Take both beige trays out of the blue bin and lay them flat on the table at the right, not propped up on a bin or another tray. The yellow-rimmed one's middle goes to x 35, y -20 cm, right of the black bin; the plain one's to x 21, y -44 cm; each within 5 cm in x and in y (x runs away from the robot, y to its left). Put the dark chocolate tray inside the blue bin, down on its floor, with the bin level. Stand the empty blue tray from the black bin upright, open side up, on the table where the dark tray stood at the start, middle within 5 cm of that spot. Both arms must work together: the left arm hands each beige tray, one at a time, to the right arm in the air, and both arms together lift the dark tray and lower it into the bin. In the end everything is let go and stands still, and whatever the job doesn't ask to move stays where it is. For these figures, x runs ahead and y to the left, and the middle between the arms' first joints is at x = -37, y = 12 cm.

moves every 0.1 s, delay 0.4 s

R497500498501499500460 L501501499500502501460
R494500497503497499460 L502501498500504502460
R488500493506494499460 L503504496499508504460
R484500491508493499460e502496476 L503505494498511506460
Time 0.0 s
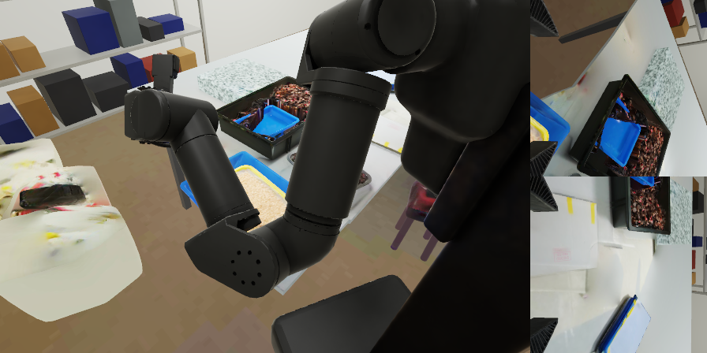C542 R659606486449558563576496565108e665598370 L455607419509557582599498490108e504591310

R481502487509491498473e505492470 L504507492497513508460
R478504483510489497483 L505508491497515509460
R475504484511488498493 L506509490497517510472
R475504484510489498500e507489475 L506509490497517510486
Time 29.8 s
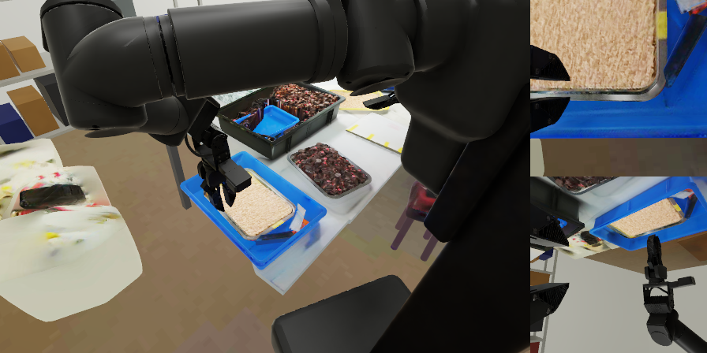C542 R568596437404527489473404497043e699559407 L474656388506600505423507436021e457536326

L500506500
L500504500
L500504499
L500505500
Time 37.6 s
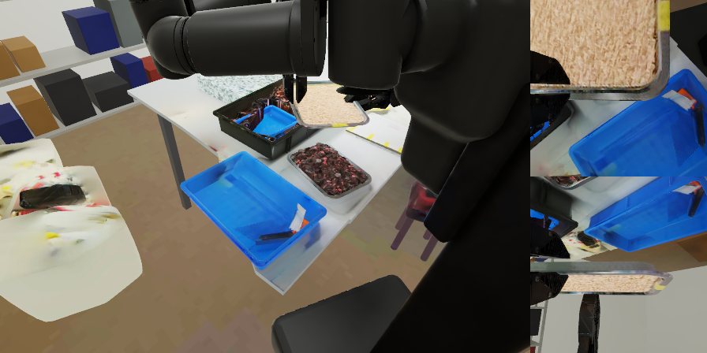C542 R556601436405528489472404498015e691572409 L521598432506600501401506488012e463540375

R499497500
R499497499
R499497499
R499498499
R499498499
R499498499
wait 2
L501501500500500500514
L501501500500500500510
L501500499500500500508
R502504501
R502504502
R502504502
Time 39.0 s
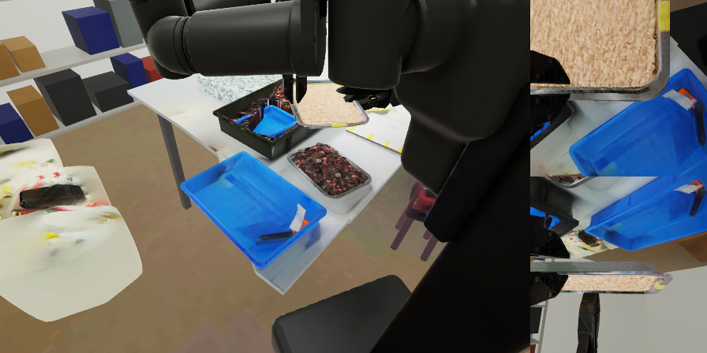C542 R556599436404526489474404497016e691572409 L522598432507600501401507488020e463540375

R502504502
R501503501 L499485500
R501502501 L499470500
R501502500 L498477503
L499491504e499490501
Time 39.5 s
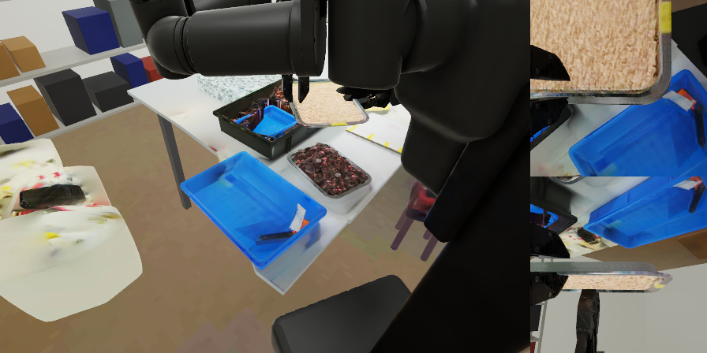C542 R556599436404526489474404497016e691572409 L522598432507600501401507488021e463540375

L499499501e499493500
L498499501
L498499501
hold
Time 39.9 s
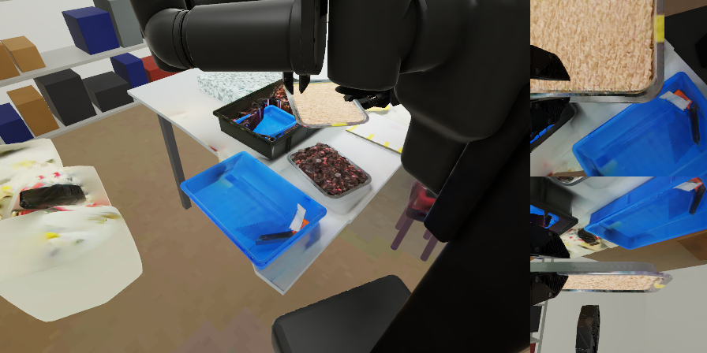C542 R556600436404527489473404497016e691572409 L522591432507600501401507488021e463537375

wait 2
R500501511499503501490e499502499
R501503542499512502490e497506497
R507506584498525504490e495511493
R524511619498536506490e492516488
R551521640498544506490e490519484
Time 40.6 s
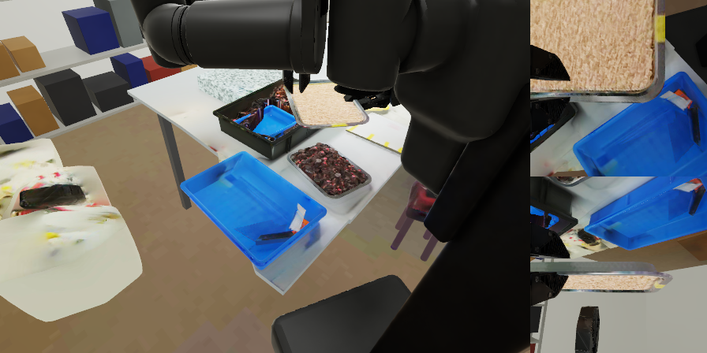C542 R556600437404527490473404498016e690573408 L522590432506600501401506488021e463536375

R586533647497550504490e489521481
R562523586498531502490e493513488
R583531575498532501490e493512486
R625545584498544501490e489517481
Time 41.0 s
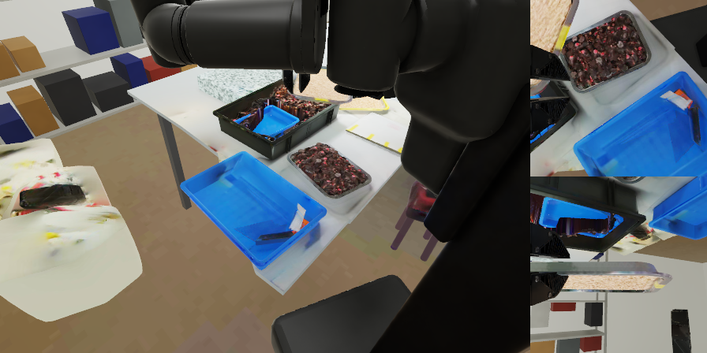C542 R563604474406521526480402509016e688576405 L522590432506600501401506488021e463536375

R604540563498534498490e493511486
R604541533497530498490e493510485
R631548524498537497490e491513481
R606542515497529496490e495508487
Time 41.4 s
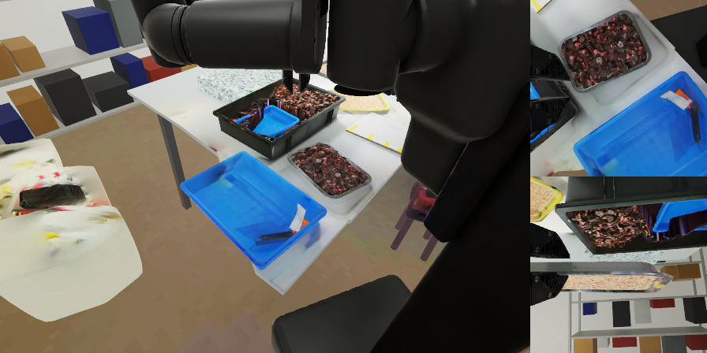C542 R607620522442521579493402521016e684583399 L522590432506600501401506488021e463536375

R583535496497521496490e495506488
R583529491498522496490e494507488
R579530488496520495490e496505490
R528510493499507499490e498502496
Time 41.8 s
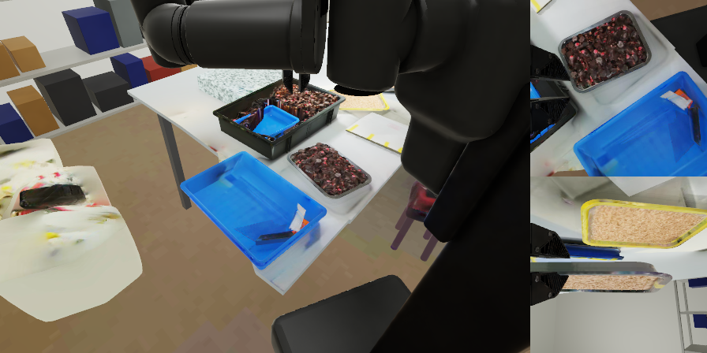C542 R651638531481527594499404527016e682587392 L522590432506600501401506488021e463536375

R504499500
R501498502
R500498501
R499497502
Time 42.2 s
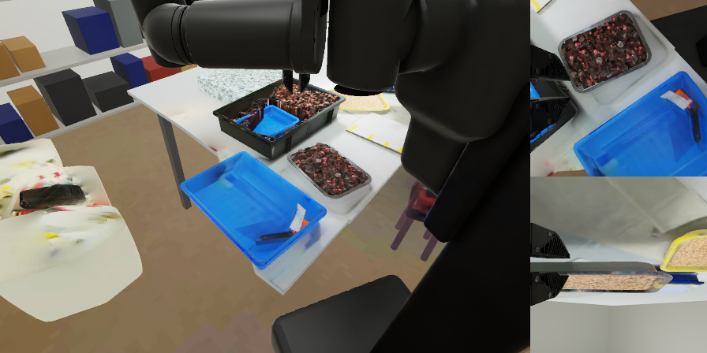C542 R675647527503530595501405530016e680589389 L522590432506600501401506488021e463536375

R499497502
R500497501
hold
hold
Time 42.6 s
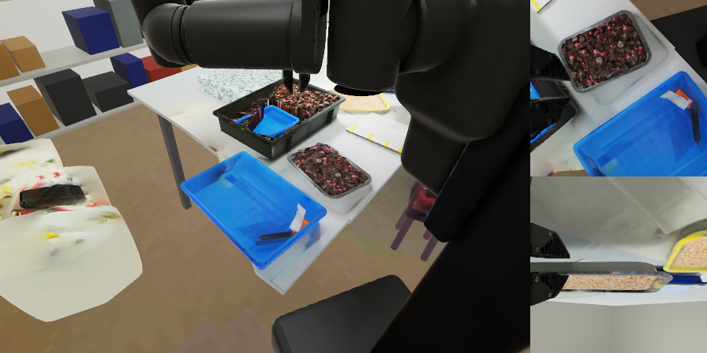C542 R675647527503530595502405530016e680589389 L522590432506600501401506488021e463536375

hold
hold
R500503500499500499490 L501502501500500500478
R500506500497500500490 L502505503501499500479
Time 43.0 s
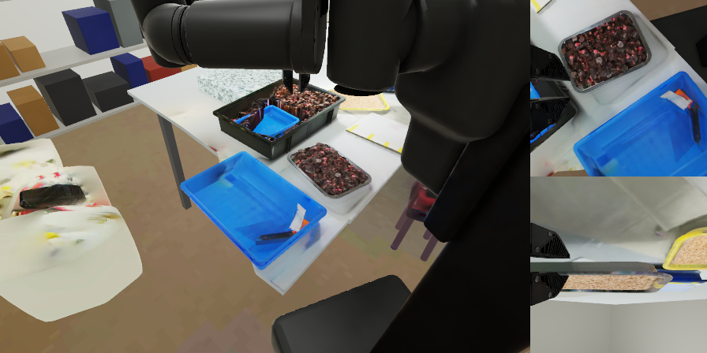C542 R675646528503529596502404529016e680589389 L522590432506600501401506488021e463536375

R500513500495500500490 L505509505502498501486
R500516500494500500490 L507512506503497501500e500494502
R500519501494500500490 L510516508504496502500e501494503
R500519501495500500490 L507517510504495504500
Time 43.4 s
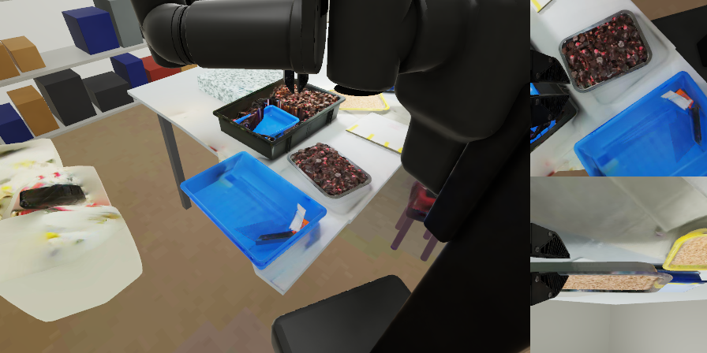C542 R675647528503531595502405531016e680589389 L521591433506600502401506488000e463536376

R500516501497500500490 L510518510504495502500
R499513500 L511519509504495502500
R499510501497500500490 L511520509504495502500
R499508501495500500490 L513520509504495502500
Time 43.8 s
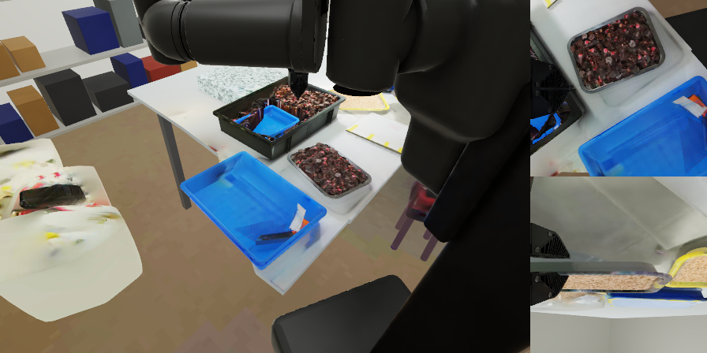C542 R675654528503538592501407538016e679590391 L524597437502600508402504482000e463536376

R500503503492500500514 L512520509504495502500
R501502503488500500511 L512520508504496502500
R501500504485500501520 L511520508503495502500e507507509
R500500504483500501513 L512519508503495502500e508507510
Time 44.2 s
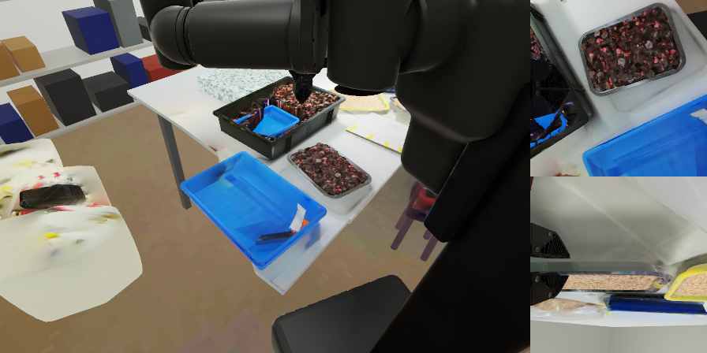C542 R675658528503541591501409541016e678590393 L527604442499599515403502475000e465539379

R500501499484500500517 L511519509504495502500
R500502495485500500511 L512520509504495502500
R500499490489500500507 L512520508504495502500
R500496486492500500500 L511520509504495502500
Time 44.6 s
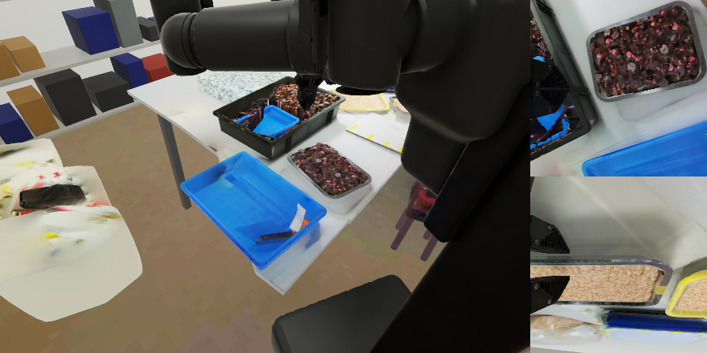C542 R675659529502557582502418557030e680587396 L530611446494598521406501467000e468543382

R498491480497500500500 L510520509504495502500
R497485477 L510521509504495502500
R492485470499500500505 L510520508503495502500
R490483470500500500505 L510520507503495502500
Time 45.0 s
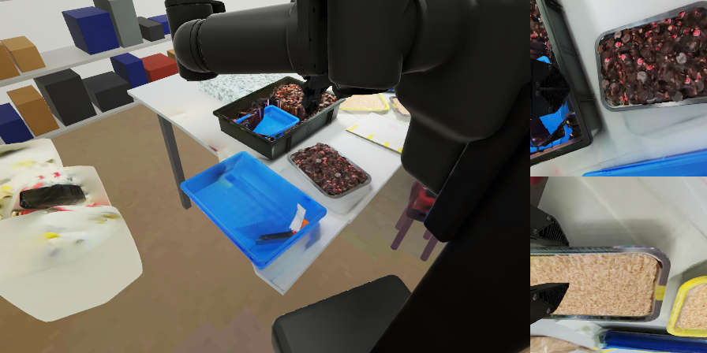C542 R674658526502571570503430571043e684584397 L535619452488595528409500459000e472548386

R492489479 L507513505502497502500
R491492477 L506513503501497501500
R488487473 L505513506503496501500
R487489474 L506513504502497501500
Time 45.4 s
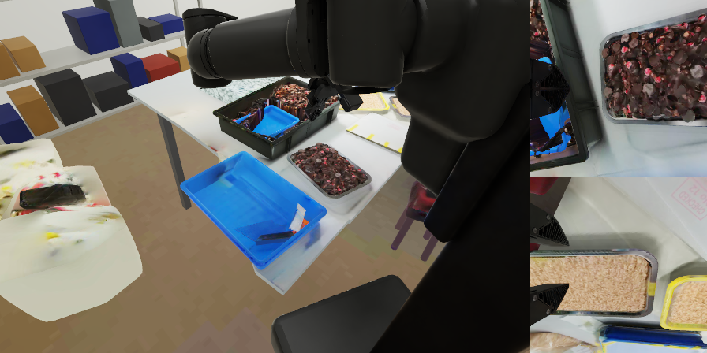C542 R671649518502570572503428570047e688582390 L538627457483593533412500453000e477553390

R487489474 L505513502e508503506
R487488473 L503512503501498501500e507502506
R487489475 L502511503
R490492478 L502508501
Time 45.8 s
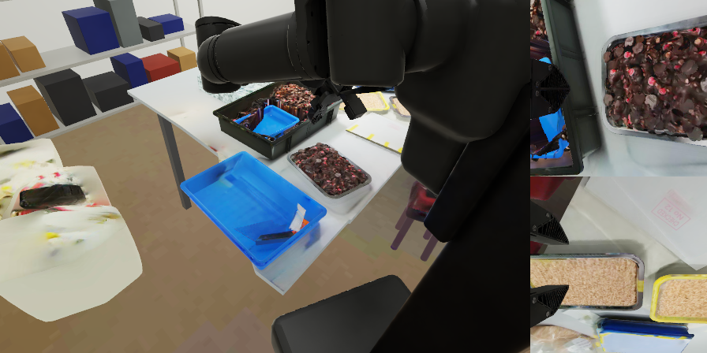C542 R667643510502570572503428569048e691581382 L540631459480591535414500449000e480557392

R492494481 L501506500
R493496484 L501504500
R495498487 L502503500
R496499489 L501504500
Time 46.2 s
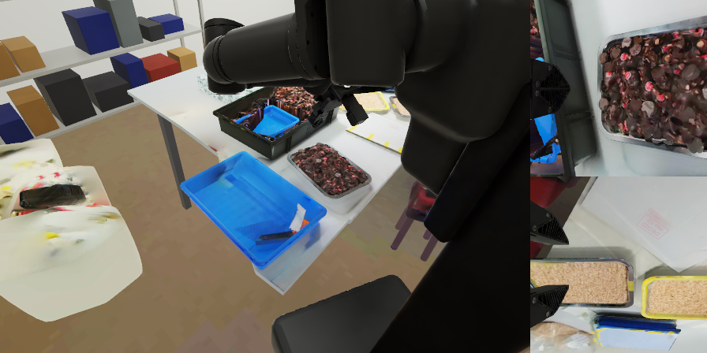C542 R662637502502570572503428570048e692580377 L540635460478591536414500448000e483558393

R497500490 L501505500
R497500491 L501505500
R499502493 L502504500
R500504495 L501504500
